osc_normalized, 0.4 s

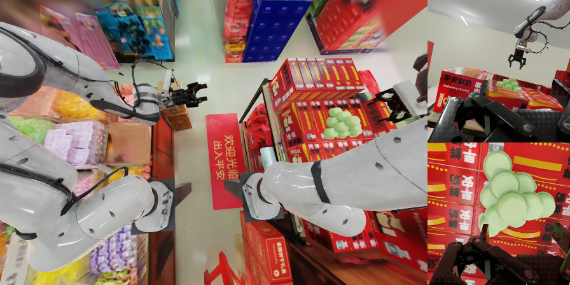R 310 -833 562, 0 0 -100, 98 18 0, 88. L 469 -24 558, 1 -97 25, -96 6 26, 88. Camera 75 2 1094, 25 -7 -97, -8 -100 5

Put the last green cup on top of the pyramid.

[-0.001, -0.004, 0.140, 0.000, 0.000, 0.000, -1.00, 0.000, 0.000, 0.000, 0.000, 0.000, 0.000, -1.00]
